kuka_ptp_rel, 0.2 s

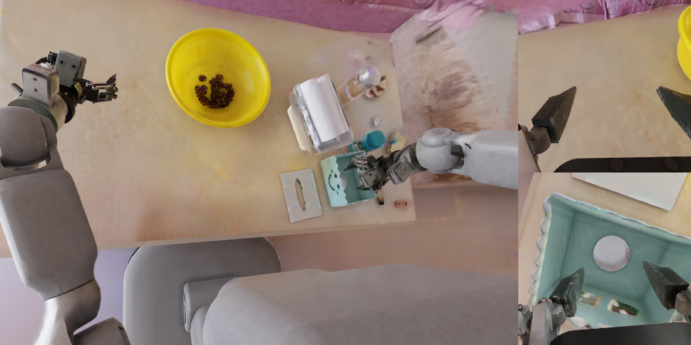R joints -134 -27 42 100 1 4 -26, 276 -401 71, -5 7 -100, 83 55 0, 71. L joints 65 -78 -48 -93 11 28 43, 532 321 133, 77 -25 -59, -31 -95 1, 88. Camera 151 200 850, 17 -34 -92, -7 -94 33

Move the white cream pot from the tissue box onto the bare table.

R: PTP_REL {A1 -1.65, A2 -0.64, A3 0.71, A4 -0.71, A5 0.26, A6 -0.18, A7 0.82}
R: GRIP(71.5)
